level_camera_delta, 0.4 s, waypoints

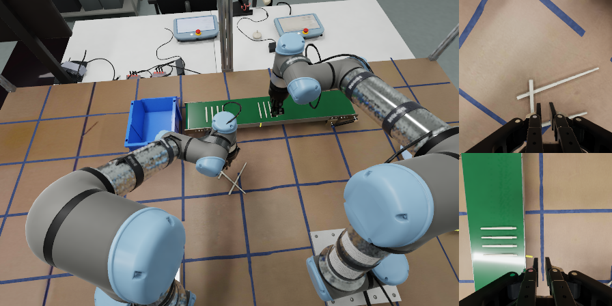R 164 749 573, 0 100 0, 10 0 -99, 13. L -28 886 404, -2 100 1, 69 1 72, 16. Camera 946, -2 89 46, 100 2 0

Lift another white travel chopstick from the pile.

R500500500500500500501 L497518471500500500500
